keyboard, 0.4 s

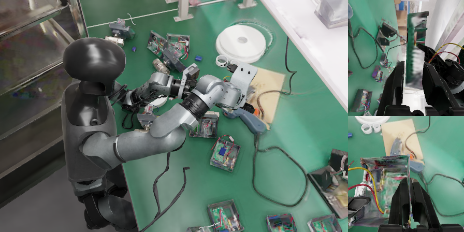R 185 733 585, 38 73 57, 83 1 -56, 2. L 118 749 602, 97 7 -22, 7 -100 -2, 21. Camera 972, 0 82 58, 100 0 0

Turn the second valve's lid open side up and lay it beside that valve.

R> a1 f1 x2 L> x21
